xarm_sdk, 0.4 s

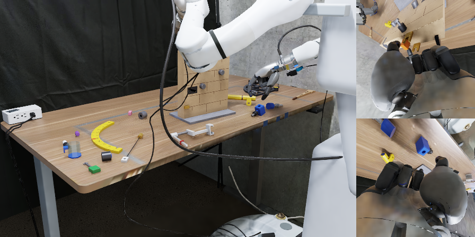R 344 -139 90, 1 8 -100, -100 8 -1, 51, tips -85 -134 225, -83 -196 226, -38 -138 130, -17 -140 127, 0 -149 119. L 520 43 317, -20 -45 -87, 98 -8 -19, 28, tips -55 152 219, -56 189 220, -22 149 125, -2 151 121, 15 158 110. Camera -520 1135 496, 69 -64 -32, -68 -73 0
right.set_servo_cartesian([343.6, -139.2, 90.4, -179.6, 4.6, -94.4])
right.set_gripper_position(457)
right.move_thumb(-85.5, -133.8, 224.7)
right.move_index(-83.3, -195.9, 225.7)
right.move_middle(-38.4, -137.5, 129.8)
right.move_ring(-16.9, -139.7, 127.3)
right.move_little(0.0, -149.0, 118.5)
left.set_servo_cartesian([519.7, 42.8, 316.8, -167.8, 27.2, 90.9])
left.set_gripper_position(248)
left.move_thumb(-55.2, 151.5, 218.6)
left.move_index(-55.6, 188.5, 219.6)
left.move_middle(-22.2, 148.7, 125.2)
left.move_ring(-1.8, 150.9, 121.5)
left.move_little(14.9, 158.4, 110.4)

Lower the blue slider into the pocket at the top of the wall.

right.set_servo_cartesian([343.7, -144.8, 80.9, -179.6, 4.6, -94.8])
right.set_gripper_position(444)
right.move_index(-83.4, -196.0, 225.7)
left.set_servo_cartesian([520.4, 43.3, 316.6, -167.9, 27.2, 90.9])
left.set_gripper_position(289)
